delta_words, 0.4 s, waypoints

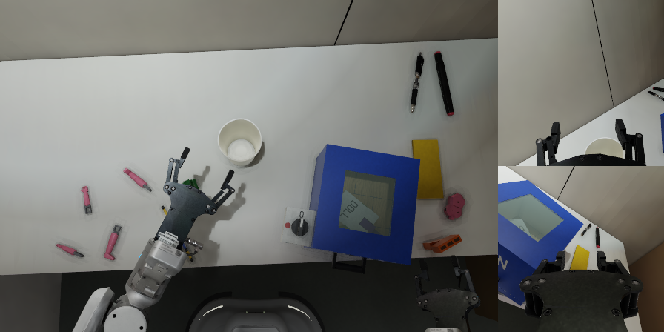R 312 680 -41, 3 34 94, 83 -53 16, 42. L -74 612 119, 44 -5 90, 88 20 -42, 70. Camera 866, -1 98 19, 100 1 0

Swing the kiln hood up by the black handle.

R left 62 down 59 near 34 tipaway 3 ccw 17 tipright 23 close 12
